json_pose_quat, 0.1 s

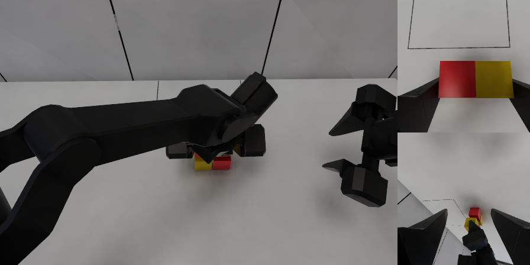R 331 -245 153, 40 33 -85, -89 36 -28, 62. L 398 -37 75, 50 1 -87, 1 -100 0, 75. Camera 73 -5 538, 62 0 -79, -2 -100 -1
{"right": {"position": [0.331, -0.245, 0.153], "rotation": [0.272, -0.566, 0.778, 0.017], "gripper": 0.062}, "left": {"position": [0.398, -0.037, 0.075], "rotation": [0.003, -0.966, -0.005, -0.257], "gripper": 0.075}}

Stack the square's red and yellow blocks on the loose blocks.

{"left": {"position": [0.393, -0.037, 0.062], "rotation": [0.003, -0.967, -0.010, -0.256], "gripper": 0.039}}
